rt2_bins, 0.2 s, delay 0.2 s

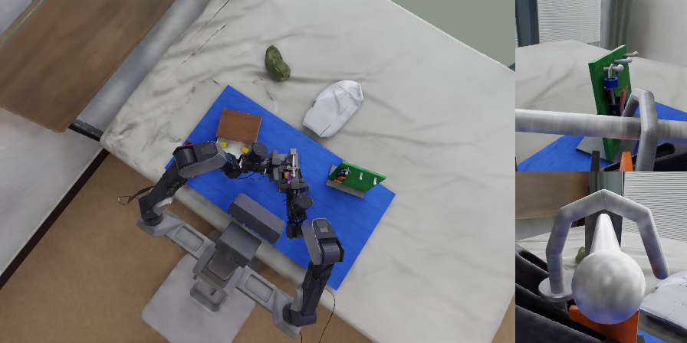R 417 -29 169, 78 53 -33, 57 -82 3, 56. L 419 -22 196, 49 -79 -37, -82 -56 10, 18. Camera 208 -14 1204, 13 9 -99, 55 -83 -1

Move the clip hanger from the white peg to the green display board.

0 127 128 128 128 127 128 211 128 128 128 128 128 128 255
